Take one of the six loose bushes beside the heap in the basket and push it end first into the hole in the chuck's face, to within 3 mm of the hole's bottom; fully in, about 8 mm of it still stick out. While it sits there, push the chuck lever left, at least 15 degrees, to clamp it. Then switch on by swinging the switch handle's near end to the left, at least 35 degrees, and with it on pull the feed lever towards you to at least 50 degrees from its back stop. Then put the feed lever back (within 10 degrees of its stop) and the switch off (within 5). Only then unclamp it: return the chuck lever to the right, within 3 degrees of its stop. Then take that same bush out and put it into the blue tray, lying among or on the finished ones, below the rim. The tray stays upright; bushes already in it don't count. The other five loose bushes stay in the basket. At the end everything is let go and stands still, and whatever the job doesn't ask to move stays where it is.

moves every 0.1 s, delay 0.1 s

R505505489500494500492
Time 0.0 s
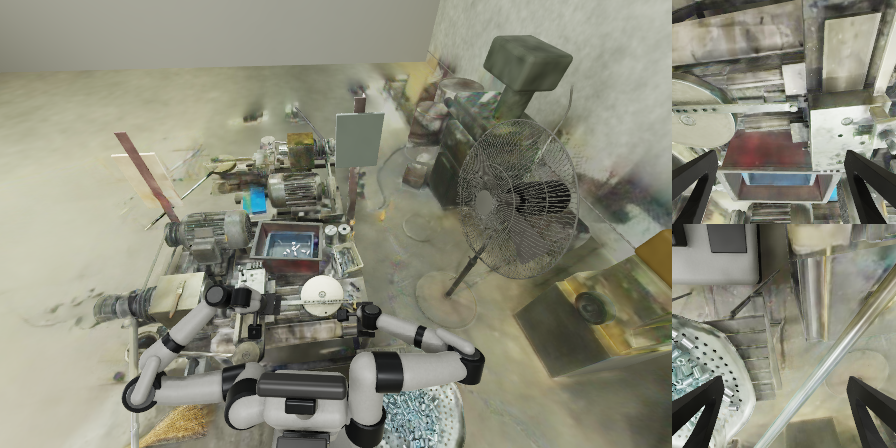C549 R536777355501600502503498600089e588689297 L441742358501596528400501501089e380710288

R511511477499489500492
R519519459499484499479
R524522454500480499484
R527523446498478499475e497473458
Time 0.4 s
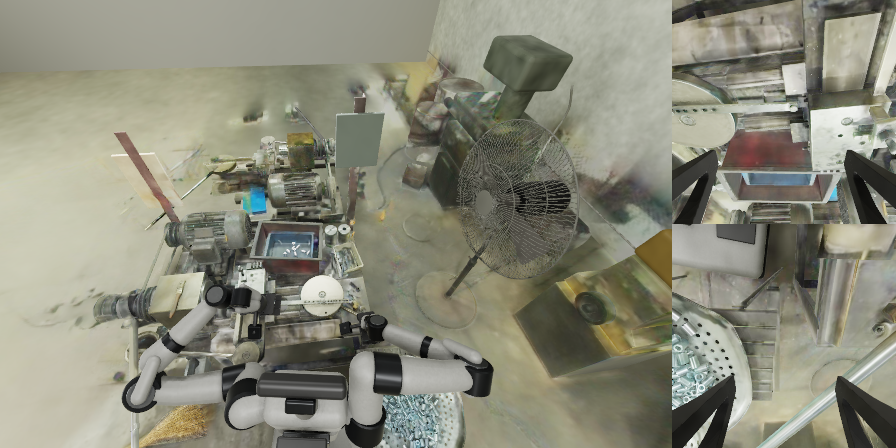C549 R540783342500600503478497598064e589684288 L441742358501596528400501501089e380710288

R529523447499477499483e494475461
R530521454501477499476
R529521459502477499485
R521528463500484499487
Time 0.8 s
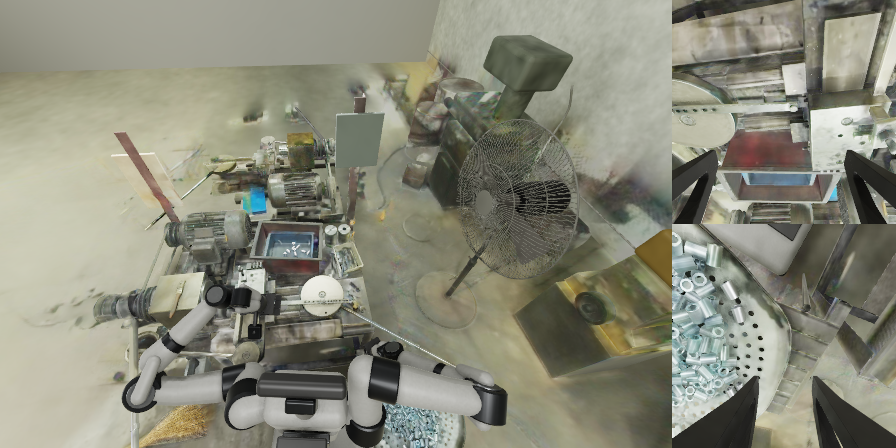C549 R548793322500600503445498583030e587679277 L441742358501596528400501501089e380710288

R515533471499490499494
R506535485499495500500
R500535493
R497527495
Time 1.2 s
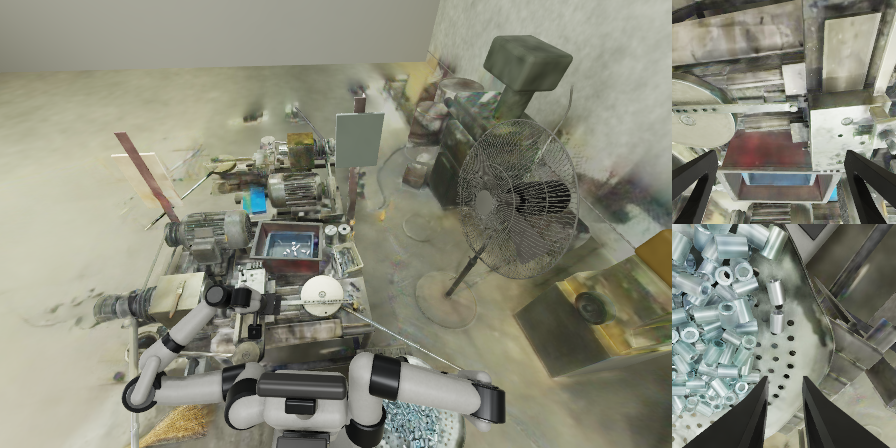C549 R552806315500600501438499578024e588682278 L441742358501596528400501501089e380710288

R498519496
R500509499
R502504499
R501502498
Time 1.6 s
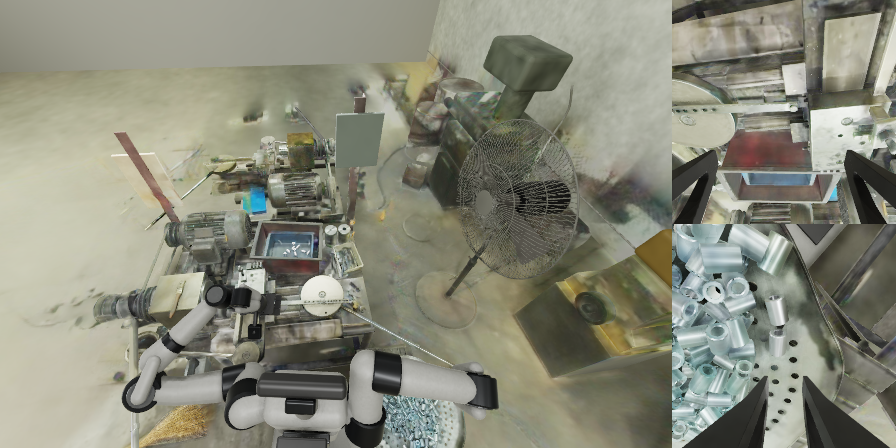C549 R551810314500600501437499578024e589686283 L441742358501596528400501501089e380710288

R501502498
R501502498
R501502498
R501501499
R501501499
hold
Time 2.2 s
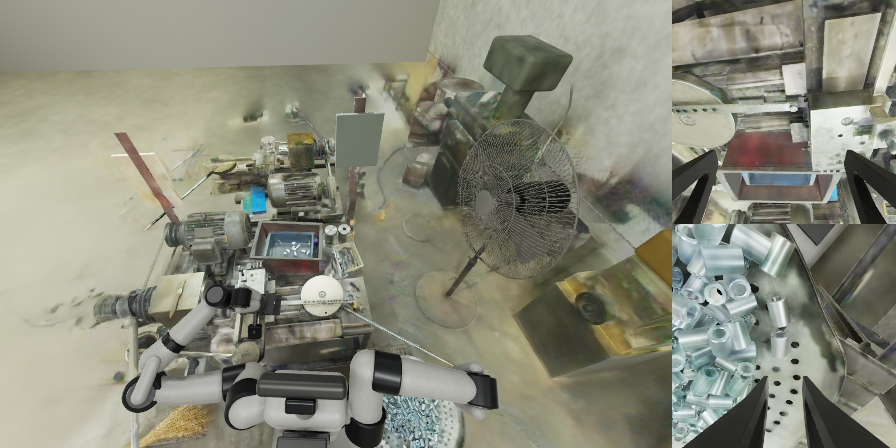C549 R552811314500600501438500578024e589688284 L441742358501596528400501501089e380710288

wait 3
R501509499499502502500
R501518499497504504500
R501519497497503503500
R497515497498501503500
R496513497
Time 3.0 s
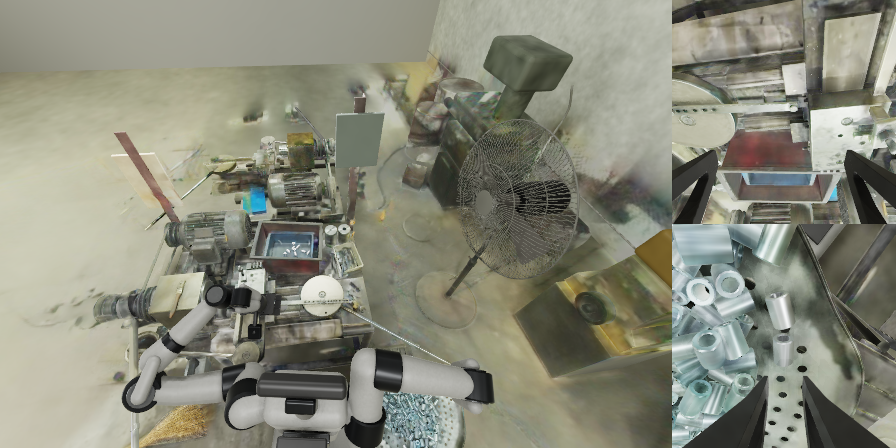C549 R553818314496600498442499581024e590691287 L441742358501596528400501501089e380710288

R498512500
R498509499
R498506499
R499502500
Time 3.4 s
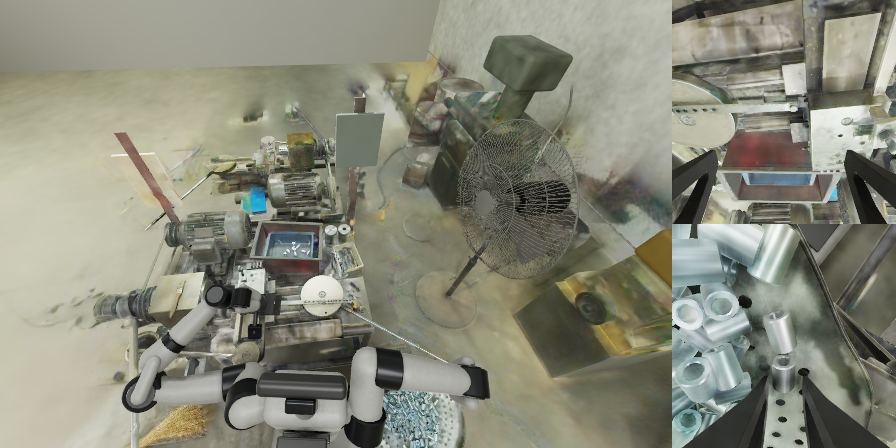C549 R552821313495600497441499581024e590695289 L441742358501596528400501501089e380710288

hold
hold
hold
R499501501500500500476
R499501501500500500476
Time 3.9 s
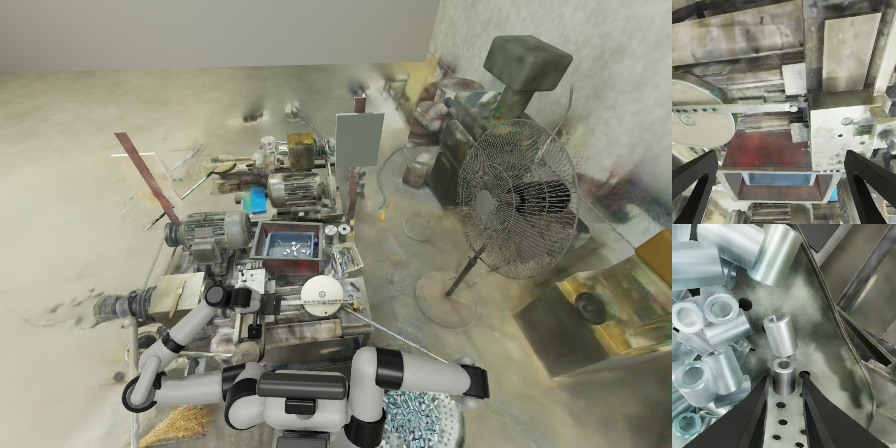C549 R552821313495600498441499581014e590695289 L441742358501596528400501501089e380710288

R500500500500500500487
R500500500500500500487
R500500500500500500487
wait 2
R500490501 L502500501496495496500
R501480501 L504500503493491491500
R500461503 L506501505489486486492
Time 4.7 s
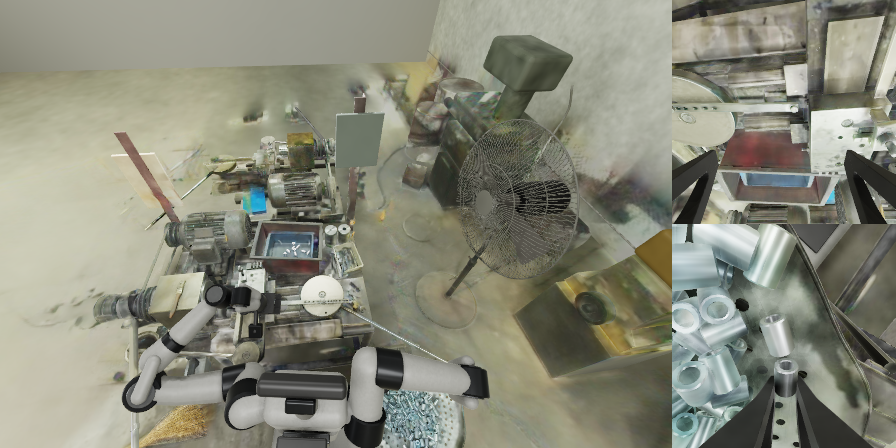C549 R551818315495600499442498581014e589691286 L441741358504597525400506495089e380710288

R503450502500500501490 L508501505487484484492
R494449504499504508490 L509502505486483483491
R489453509498508513490 L509501506486483483495
R481459512497511518490 L509501506486483483492
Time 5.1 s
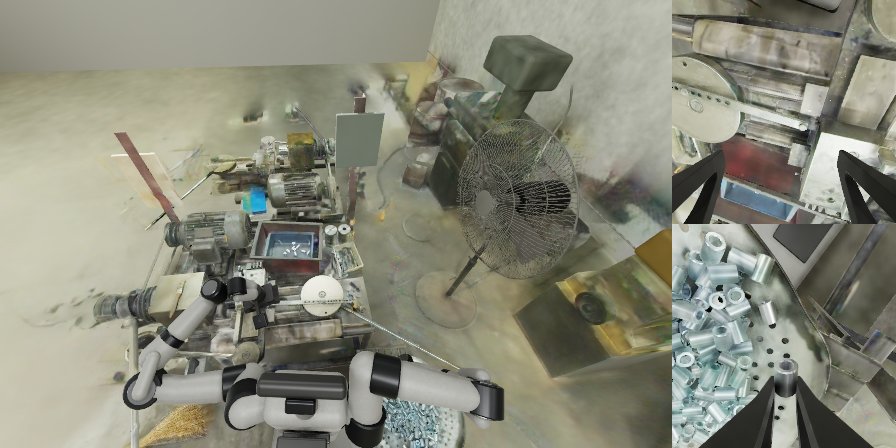C549 R548800315483598496446494584014e588680277 L444741361522597508408524468076e380710289

R477462515498512521490 L509501506486483483494
R474466512497512523490 L509502506486483483492
R475467513497512523490 L509501506486483483495
R475468516497512523490 L509501506486483483492
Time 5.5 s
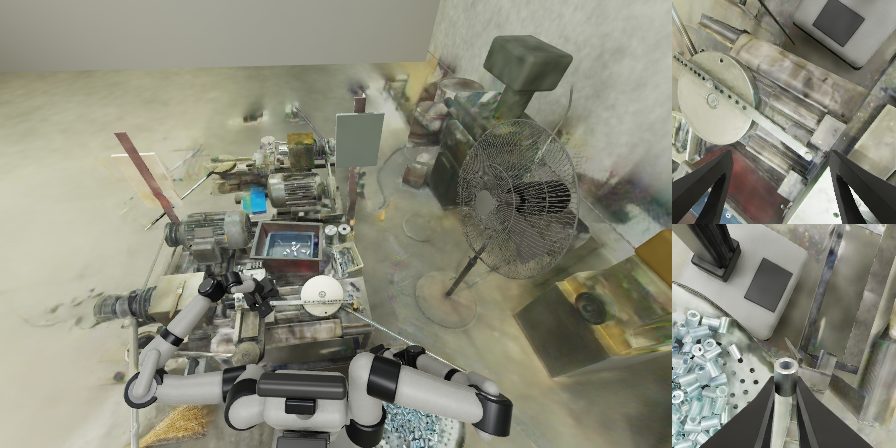C549 R537786321452588498465483592014e587675272 L448742363544590497426534441065e380712289

R471469516497512523490 L508501507486483483494
R468472517497512522490 L508501507486482483491
R465472519497511522490 L508500507486482483494
R460473524497510522490 L507500507486482483492
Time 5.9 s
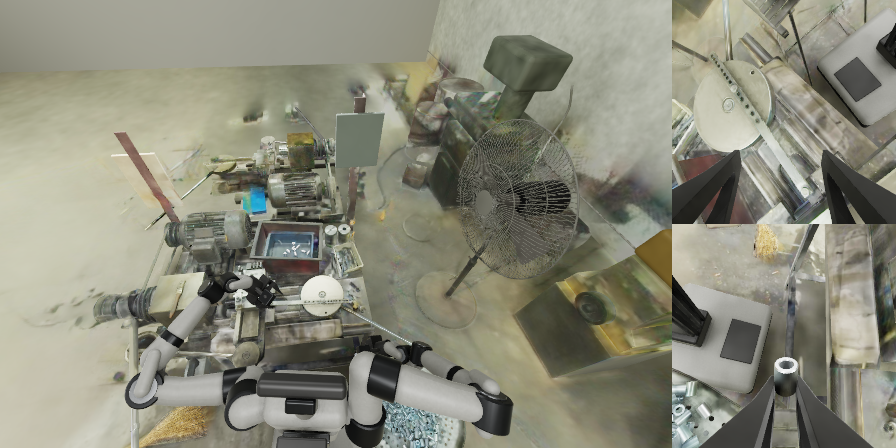C549 R525774329427568506489479597014e587677275 L452741365564576492451533419053e380713288

R457475526497510521490 L507501508486482483495
R454477528497509520490 L507501508487482483492
R451478530498509520490 L507500507487482483495
R446478533498508520490 L507501506486482483492
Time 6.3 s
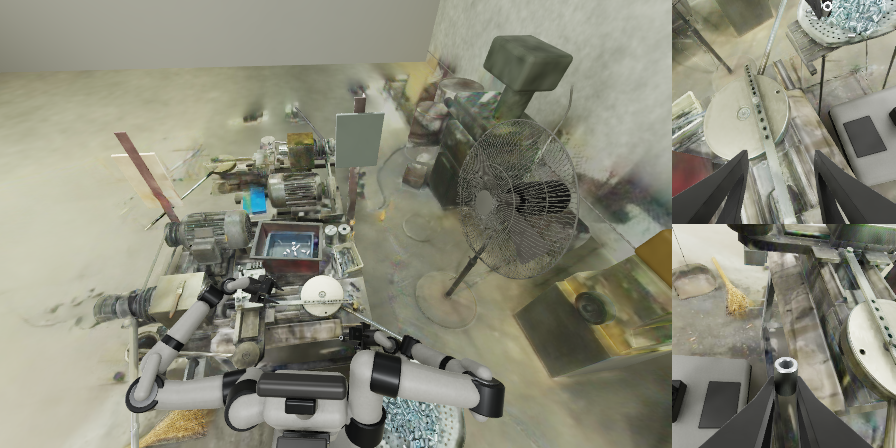C549 R509764343412544518510481598014e589685284 L455741369582558498481523405043e380717285

R444480534497507520490 L507501506486483483494
R444481536497508519490 L506501506487484485493e500515492
R446484536497508518490 L505501505489486487500e500516492
R448484532497507517490 L504490507496491491500
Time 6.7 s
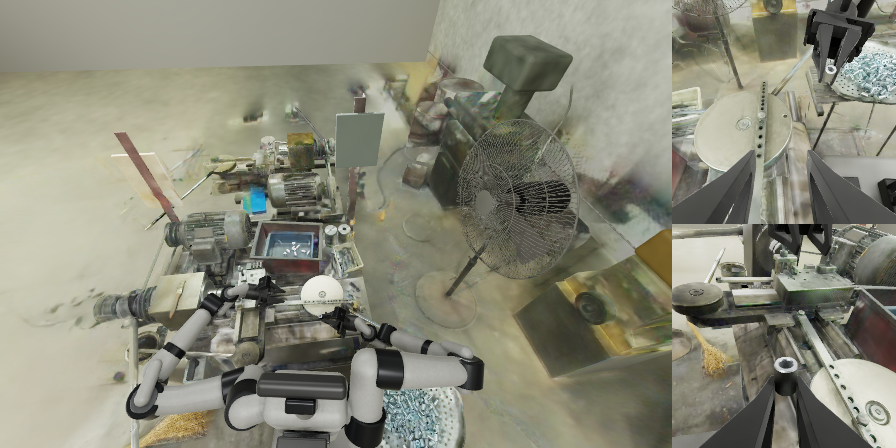C549 R487756359406520528526489596014e588699299 L459746369592540505506500400034e380720283

R450484531497507516490 L501486509500493494500
R459487525498506514490 L500497504499496497500
R467489520498504511490
R478493512498503507490
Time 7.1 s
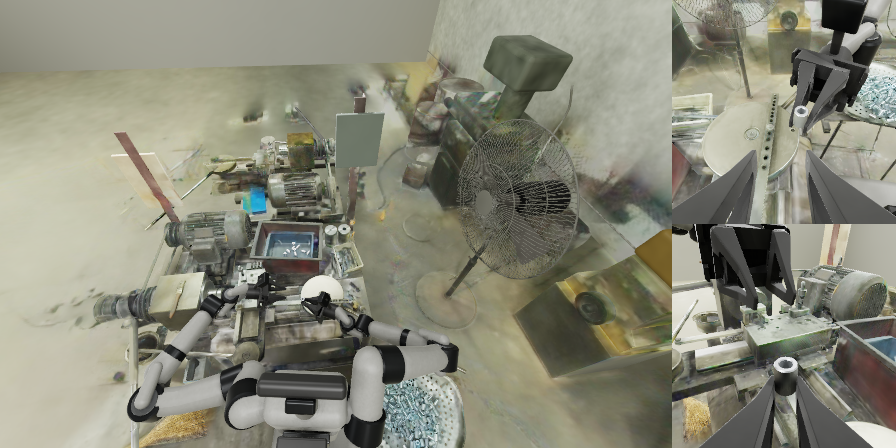C549 R471751371407502536536497593014e582714310 L459741372593536511512501401034e380722282

R485494509499502505490
R493498504
R498500502
hold
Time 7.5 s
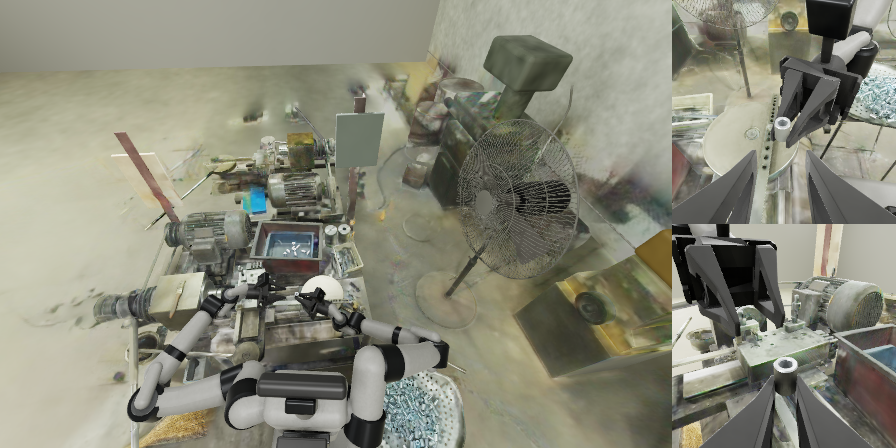C549 R467750373407498538538499593014e579718313 L459741372593536512512501401034e380722282

hold
L508503501
L515505502501500501500
L520506501502501503493
L520504501502501503493
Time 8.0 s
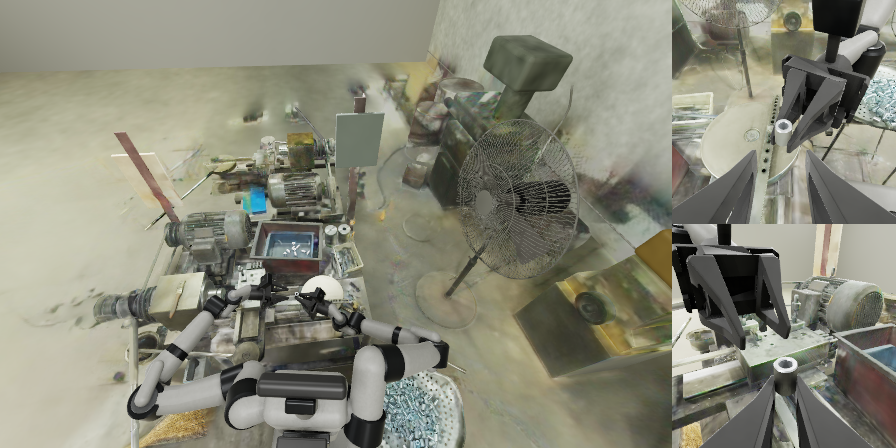C549 R467750374408498538538500592014e579718313 L463743372592536514514501401030e379720284

L517502502
L514500502
L511499502
L510499501
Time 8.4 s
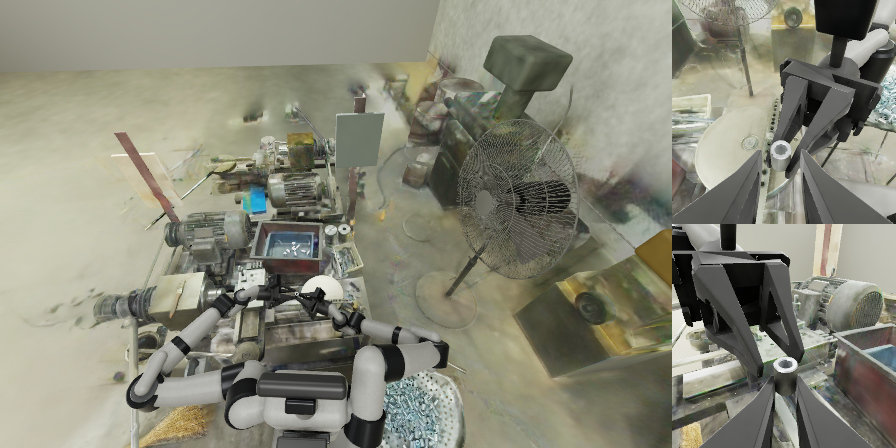C549 R467750374408498538538500592014e579718313 L468744373592537514514502401027e379716288

L506499501
L503499500
L502499499
L502499500
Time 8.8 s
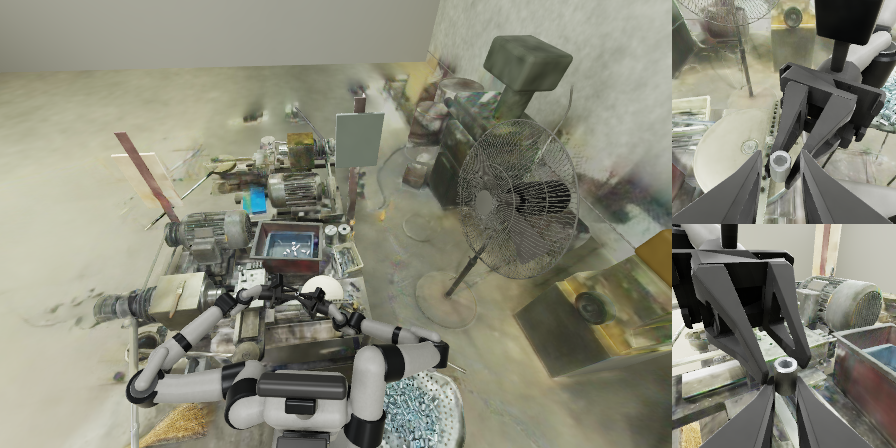C549 R468750374408499538538500592014e579718313 L469744373592537514514502401027e379714290

L502499499
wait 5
L500498501
L500497502
L500498502
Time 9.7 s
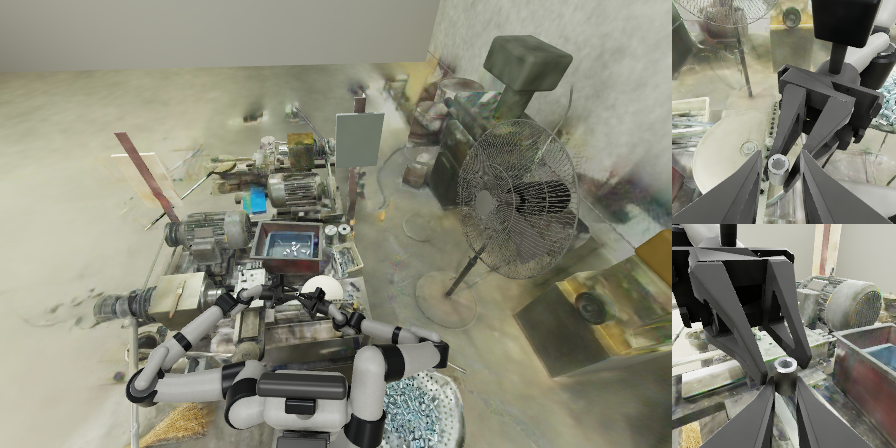C549 R468750374408499539539500592014e579718313 L470744373592537513513503401027e379714290

hold
L499500501500500500473
L499500501500500500473
L499500500500500500487
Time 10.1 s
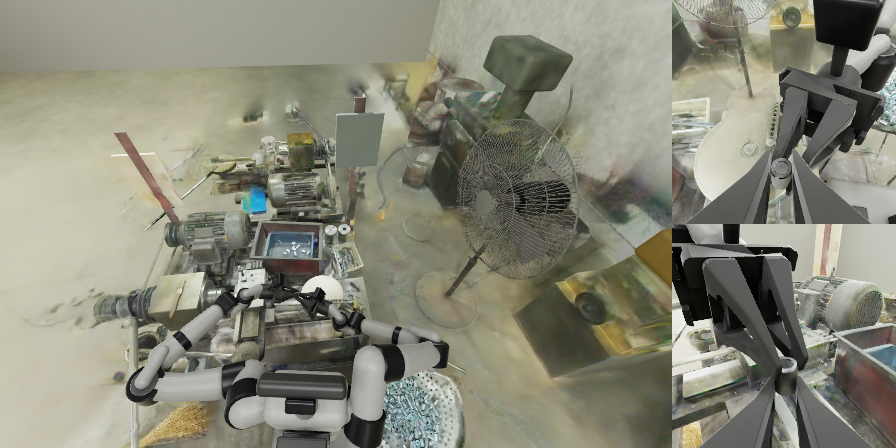C549 R468750374408499538538500592014e579718313 L470744373592537513513503401014e379713290

L500500500500500500487
L499500500500500500487
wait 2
R500500500500500500521
R500500500500500500521
R500500500500500500517
hold
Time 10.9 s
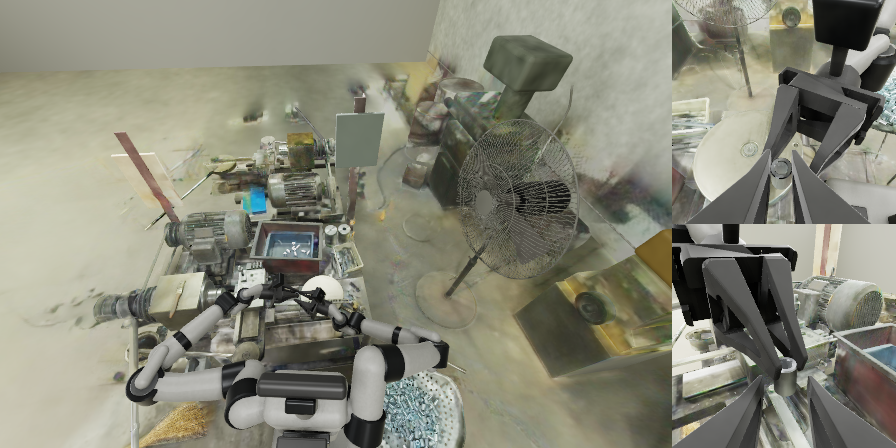C549 R468750374408499538538500592033e579718313 L470744373592537513513503401014e379713290

hold
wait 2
R511502496
R522503491
R534505490497500497500 L495492500
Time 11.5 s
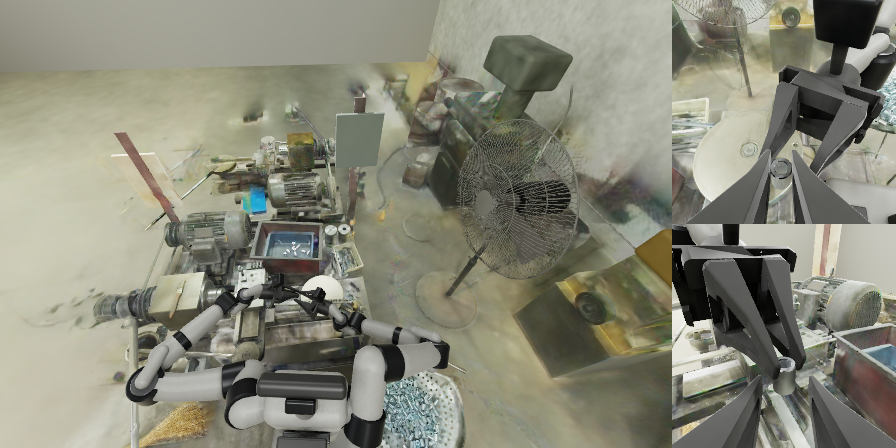C549 R471749373408498539539499592033e581715311 L470744373592538513513503401014e379714290

R539510488493498494500 L490484500
R542509492487496489500 L477483503498500508490
R544506496484495486500 L467488505496501516490
R545505496483494484500 L459493507495502521490
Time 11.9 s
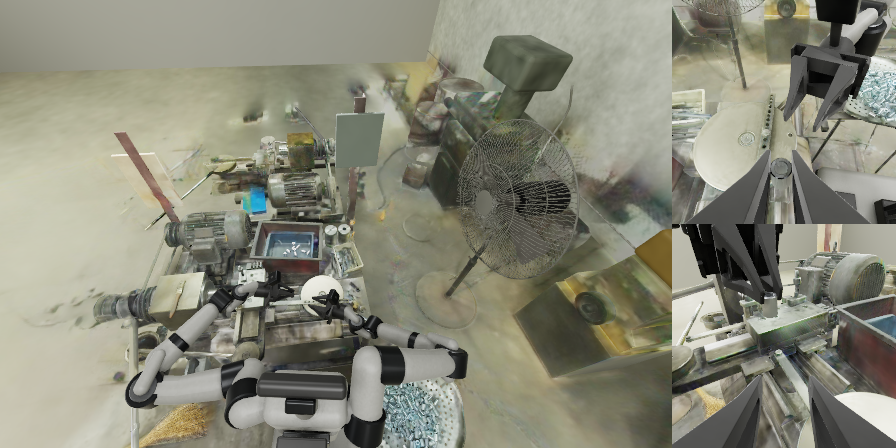C549 R486753368407515532534511593033e587703302 L462740373587548508510499401014e379714289

R545507496481494483500 L457499507493502524490
R545506496481494483505 L456500507493502526490
R544504497482494483505 L458499506493503527490
R545504499482495483500 L457499506492503526490
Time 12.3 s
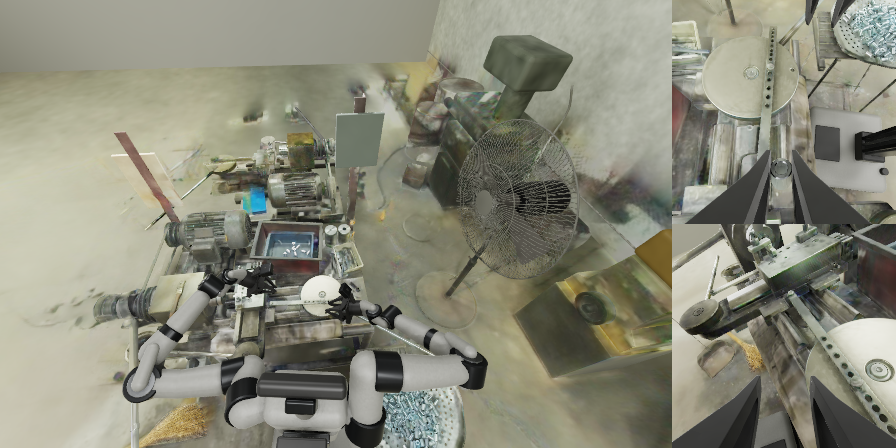C549 R503757364411544513529532590037e588688296 L444740376564576499508492401014e380706293

R545504499482495483500 L457500506492503526490
R543503498481494484500 L457500506492503527490
R542503498481494484500 L457500506492504527490
R539505498483493485500 L456502506492503526490
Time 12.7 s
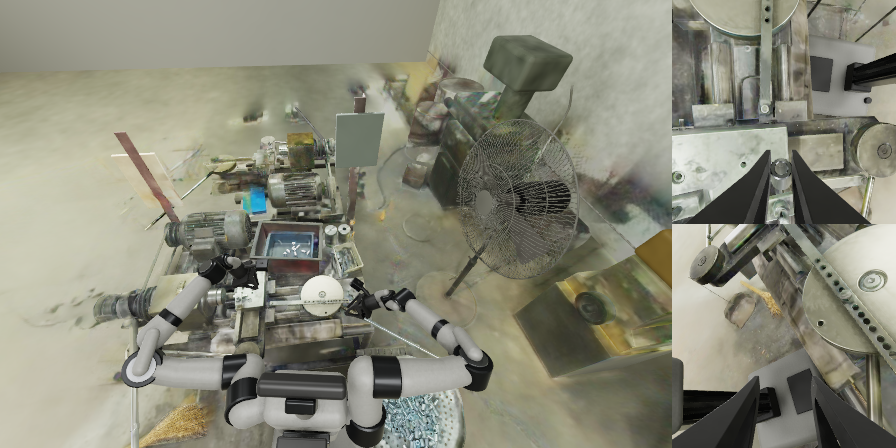C549 R522760362424564491532550580037e587683296 L426740378531594488508485401014e382696300

R538506499483493486500 L456504506492503526490
R538511503485494487505 L456511506492504525490
R537515507487495488505 L456517507493504524490
R533524513491497492500 L464522506494502518490
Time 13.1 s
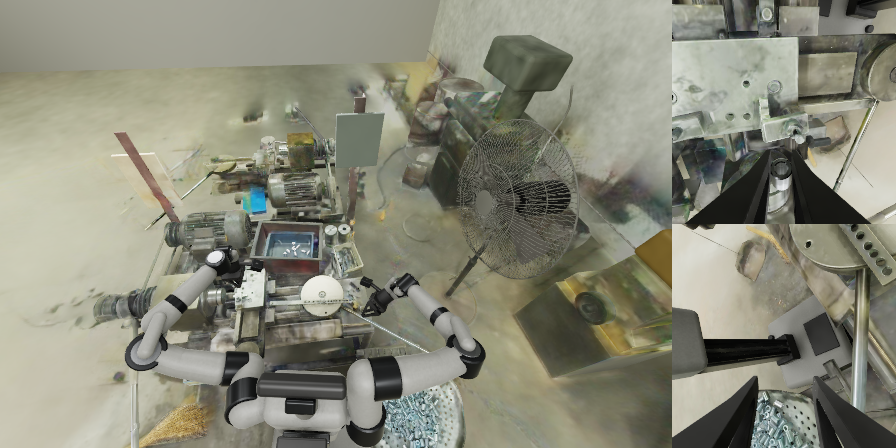C549 R539765361438572469536561570041e585685303 L407746381495597477510478403014e385687306

R529530519494498496500 L472522505496502514490e512480516
R522531516497499499500 L481520503497502510490e511480513
R515529512 L487511504499501507490
R509519509 L497501506501502503490
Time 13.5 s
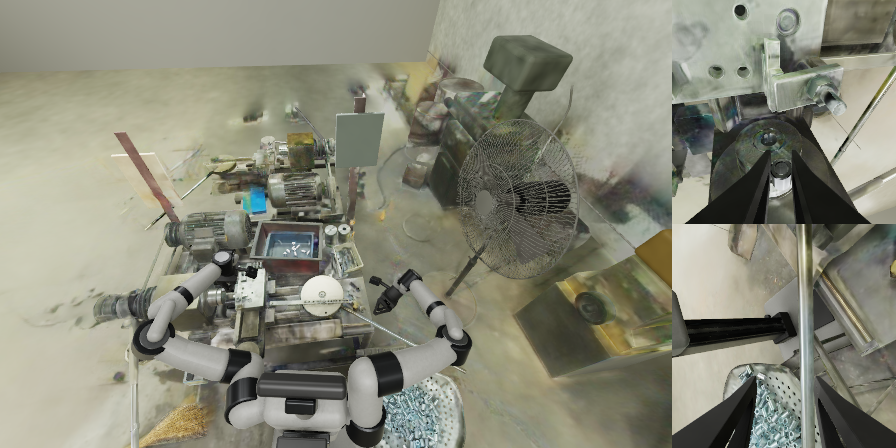C549 R550776368442573465539563567041e583691310 L398754382481594471513473404014e389681311

R506512508 L498500504e508485504
R502505503 L500500503e507485503
R500502501 L500497503
L501497504
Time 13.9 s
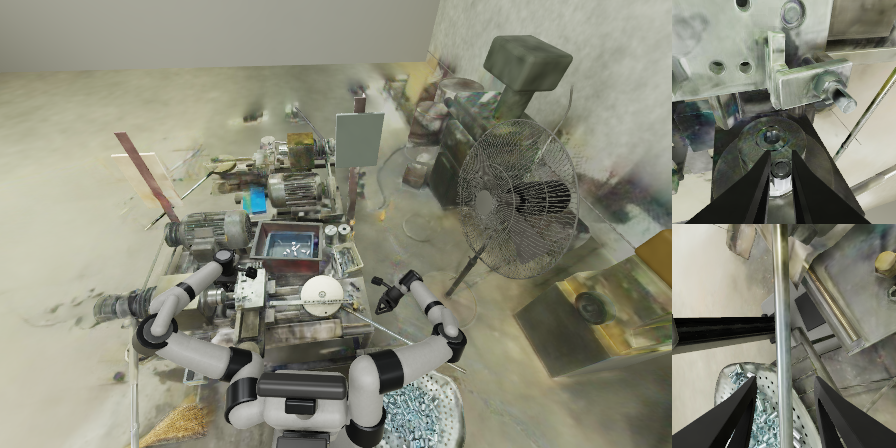C549 R551779370442573465539563567041e582694313 L397754382480594471513473405014e391678312

L501498504
hold
hold
hold
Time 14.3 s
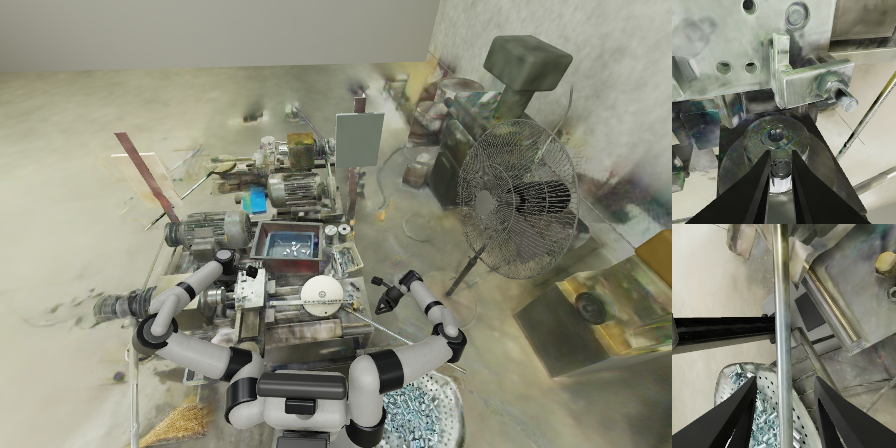C549 R551779370442573465538563567041e582694313 L397754383480594473512475404014e391678312

hold
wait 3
L500508499501498494490
L501516498502497488490
L499521497503495485490
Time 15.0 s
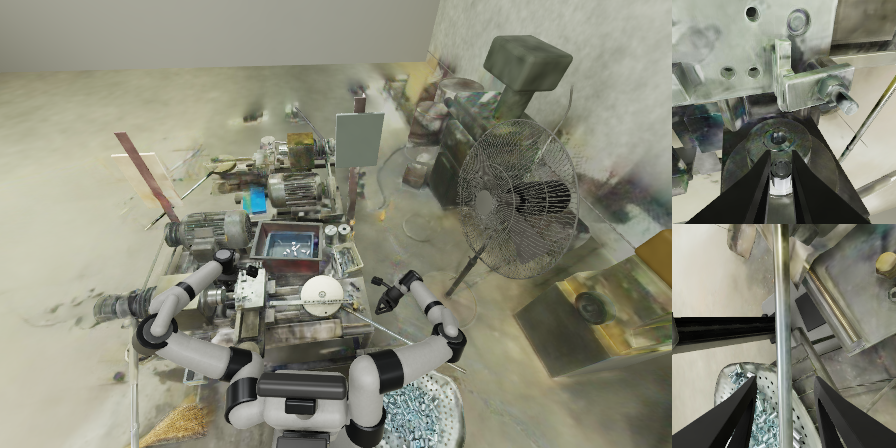C549 R551779370441573465538563567041e582694313 L398754384486596475511477403014e390679311

L499525495502495485490e492511493
L498521494501497489490e497503497
L497512496500498495490
L499503502
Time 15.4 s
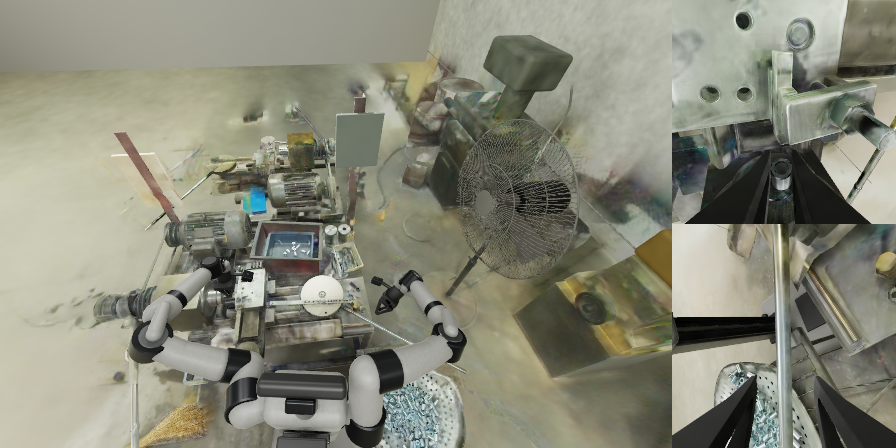C549 R551779370441573465538563567041e582694313 L397764380502596474512474404014e387683309

L497504501
L498504499
L498502500e501498500
L499502500
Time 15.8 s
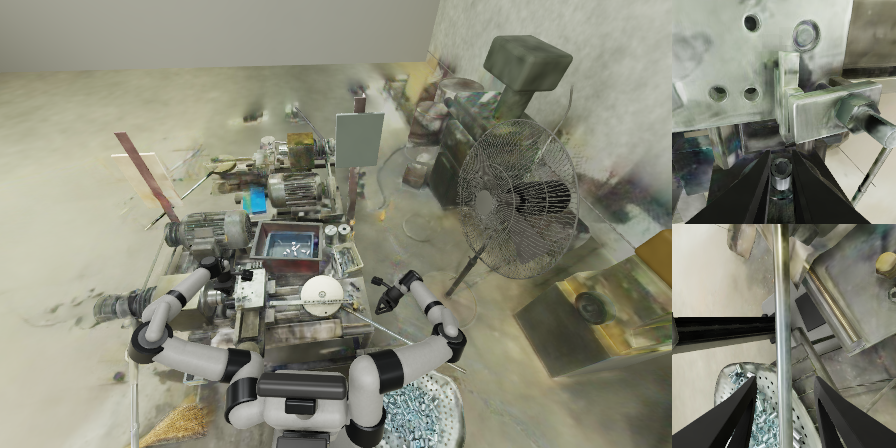C549 R551779370441573465538563567041e582694313 L397764381503597476511476404014e387683309

L499502499
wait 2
L497501499
L494501498
L492501498500500501490
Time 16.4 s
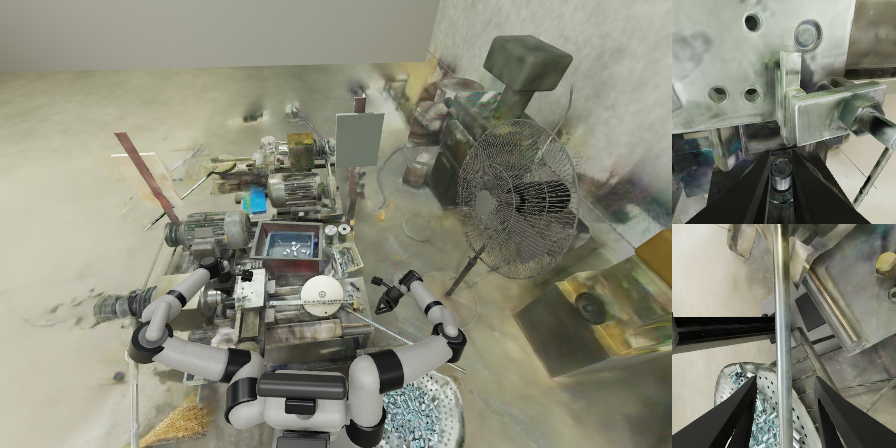C549 R551779370442573465538563567041e582694313 L397765381503597475512475404014e387683309

L493500499500501502490
L493499499500501503490e505490503
L493499499499501504490e506488504
L495498499499501505490
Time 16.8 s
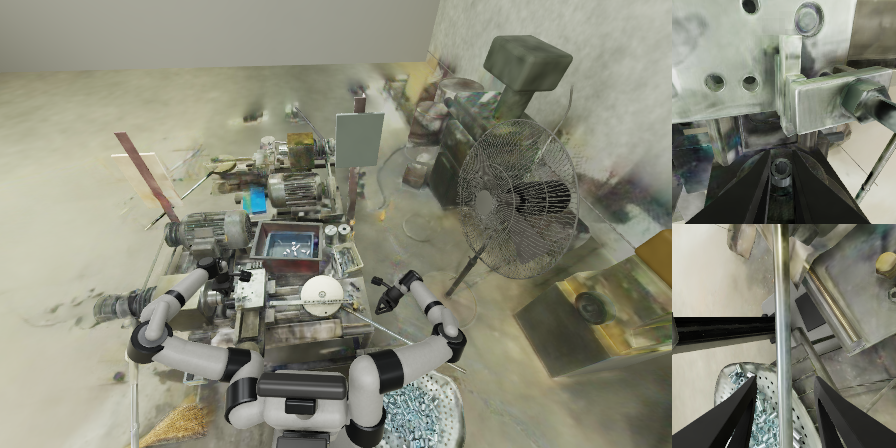C549 R551779370442573465538563567041e582694313 L395765381501597475511475404014e388681309

L496497500499501505490
L496496500499500505490
L495496501499500504490
L494497500499501506490
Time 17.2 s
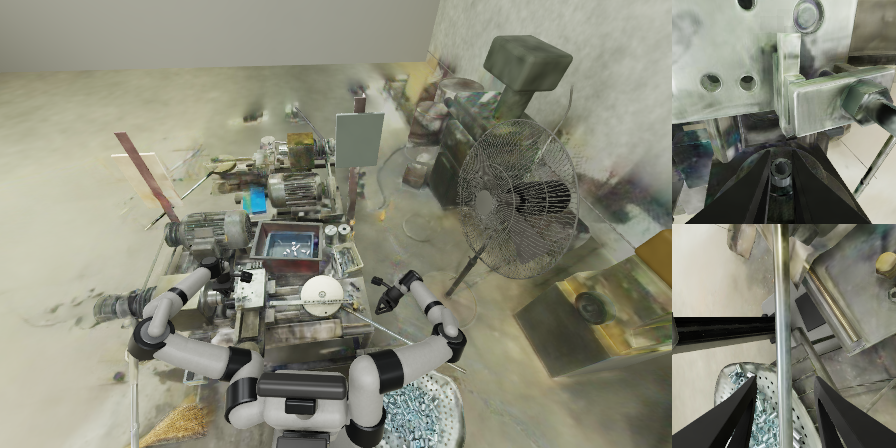C549 R551779370442573465538563567041e582694313 L395765381497597475511475404014e389679311

L493498499499501507490e509488507
L492499498498501509490e511486509
L493497499498501510490
L493498500499501511490
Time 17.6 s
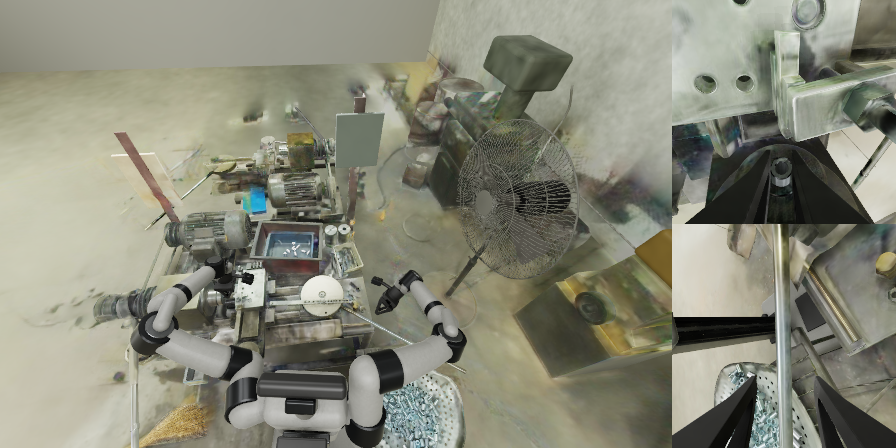C549 R551779370442573465538563567041e582694313 L395765380489596474510475404014e392676313

L492499499498501511490
L492500499498502511490
L492500499498502511490
L493501498498502510490
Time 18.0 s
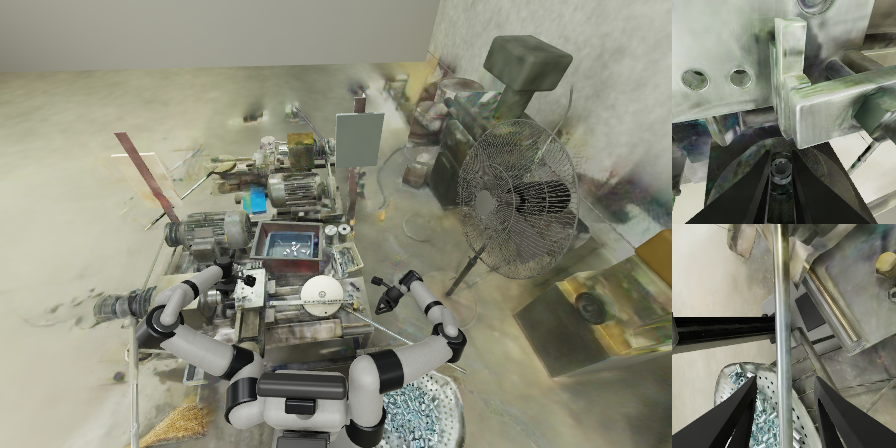C549 R551779370442573465538563567041e582694313 L393766380476593473511475404014e395673316

L494502498499502510490
L495501499499501506490
L495500499499500503490
L495499500
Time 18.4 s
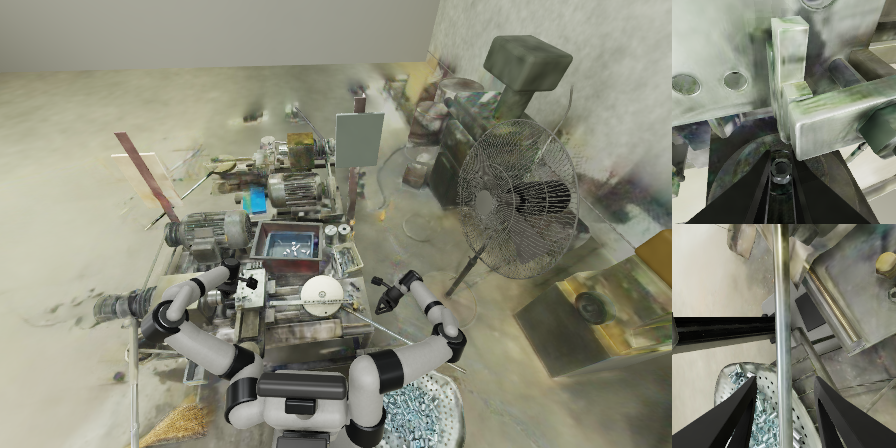C549 R551779370442573465538563567041e582694313 L393766380469591473510475404014e398672318

L494498501
L494499500
L494499500
L500500500500500500490
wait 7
L500500500500500500514
L500500500500500500513
L500500500500500500510
L502500499
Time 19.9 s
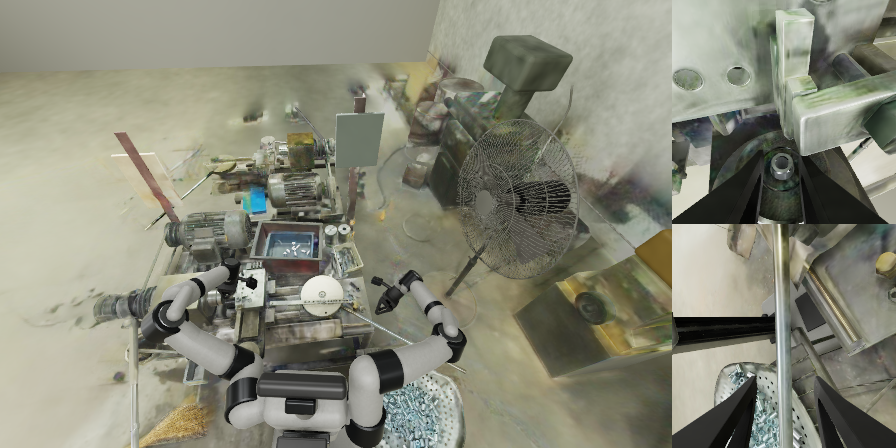C549 R551779370442573465538563567041e582694313 L392766380468591474510476403025e398672318

L505490502
L508481504
L507464508
L507451510
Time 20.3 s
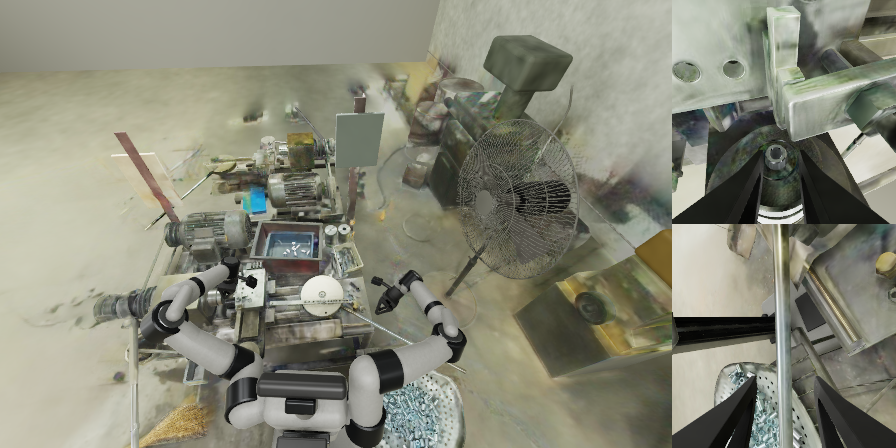C549 R551779370442573465538563567041e582694313 L393760380469591471512474404025e398669315

L498458487
L491472462502500500500
L488484446e502465452
L489484450504502499500e514461453
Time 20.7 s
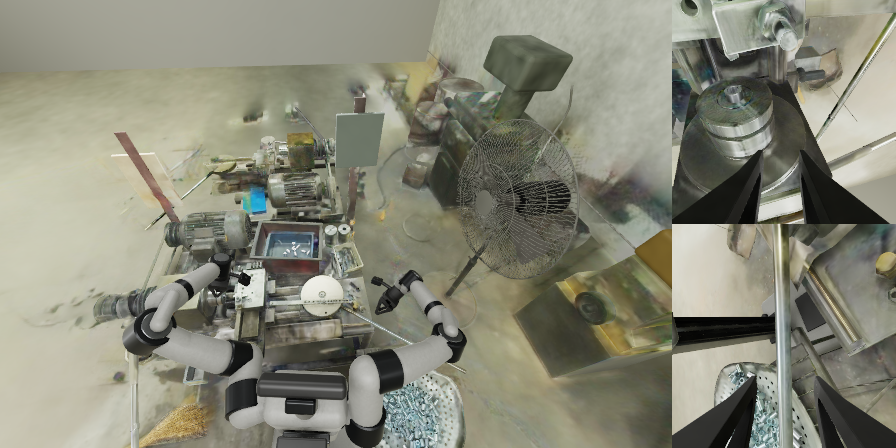C549 R551779370442573465538563567041e582694313 L389749366470590469514472405025e400657303

L484481453506502501500
L480482454506502502500
L474493453504501502491
L470502454504501501491
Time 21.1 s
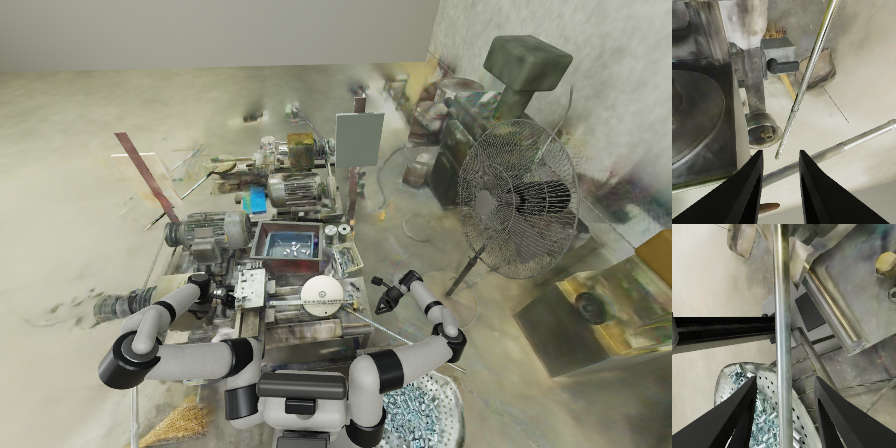C549 R551779370442573465538563567041e582694313 L379744346469591475513478403021e406646288

L466512455505500501487
L464519456506500502493
L468525458507499502495
L470528456509498502500
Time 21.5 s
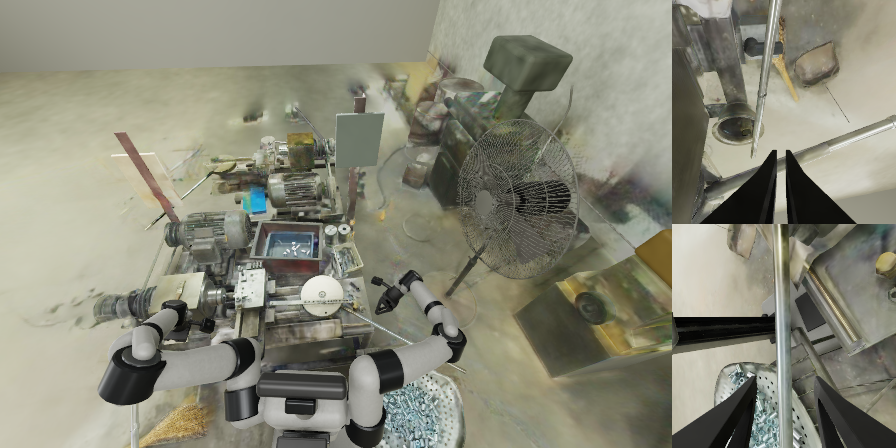C549 R551779370442573465538563567041e582694313 L364752327467593481515485402004e411642282

L479535454510498502496e492509492
L484538454512497503500e487513492
L489540462514498502500
L490537464513498502500
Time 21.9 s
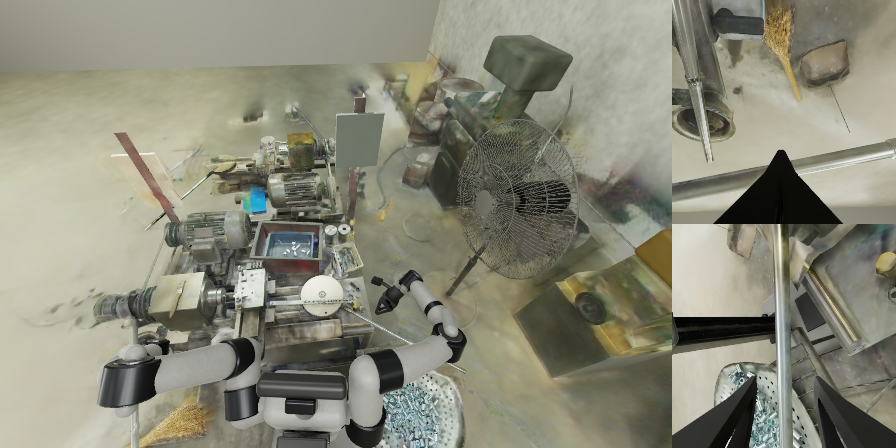C549 R551779370442573465538563567041e582694313 L355767307464593494520502402000e408646280

L484527471508499501500
L480519478504500499500
L476510490503501500500
L479507491
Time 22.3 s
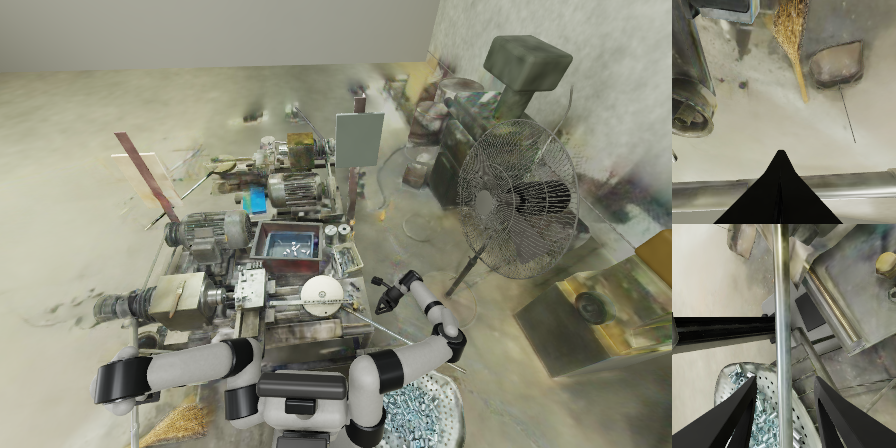C549 R551779370442573465538563567041e582694313 L345774297462592500522509403000e402652282

L489506493
L493504497
L495503498
L492502496
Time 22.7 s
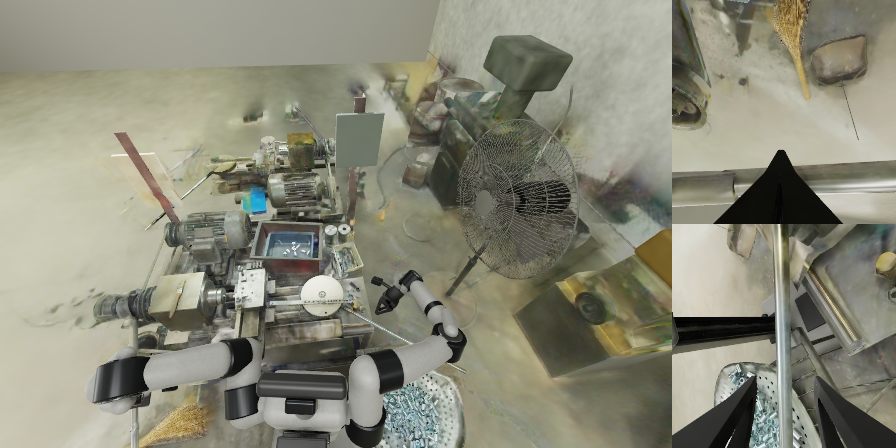C549 R551779370442573465538563567041e582694313 L340775294463593500521509403000e399655282

L486501493
L481502491
L475502489
L472502488
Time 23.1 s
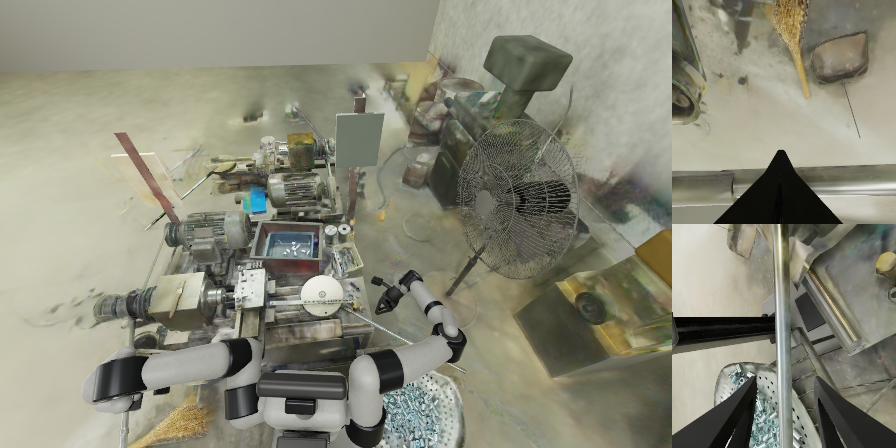C549 R551779370442573465538563567041e582694313 L332775291463593501521509403000e397658283

L470502489
L470502490
L471502491
L473503493
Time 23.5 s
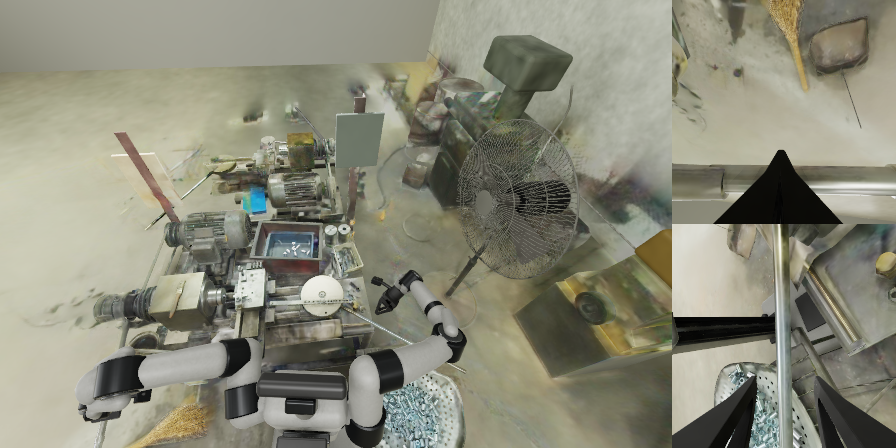C549 R551779370442573465538563567041e582694313 L319775285462593499521508403000e392664285

L479504498
L485504501
L490504503
L491504504503500499500
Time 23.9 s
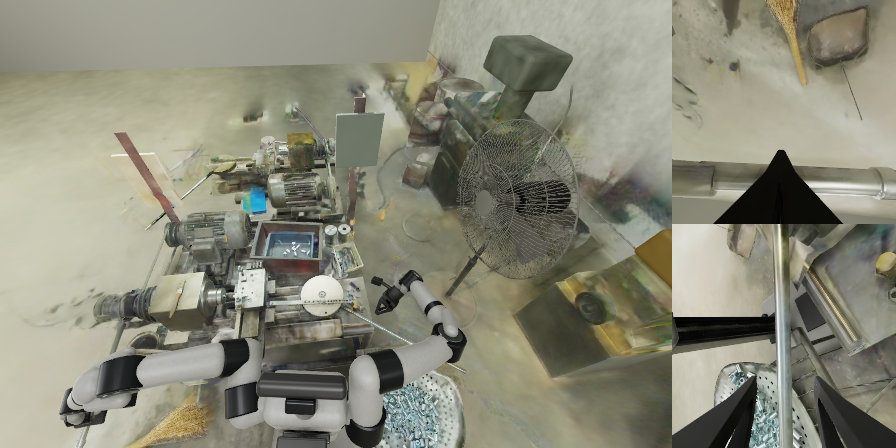C549 R551779370442573465538563567041e582694313 L311775283462593498522507403000e389669287

L496504504
L500503504
L502503505
L502502505
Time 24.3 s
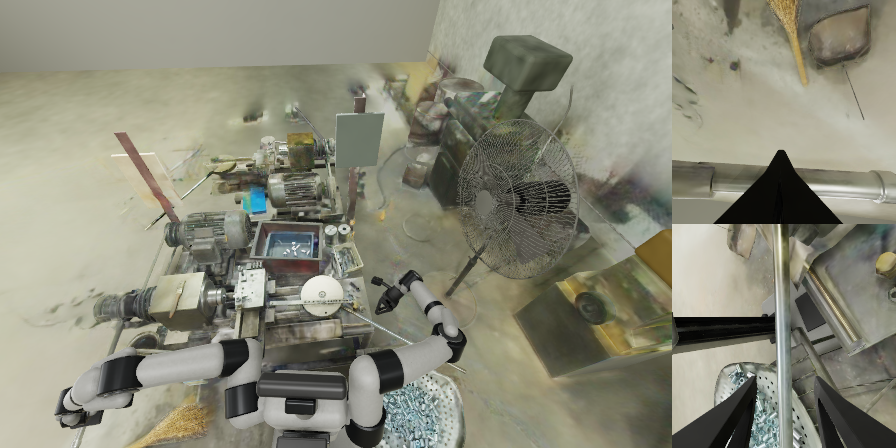C549 R551779370442573465538563567041e582694313 L309775283463593499522508403000e388671287

L502502505
L502502505
L501502503
L501502502
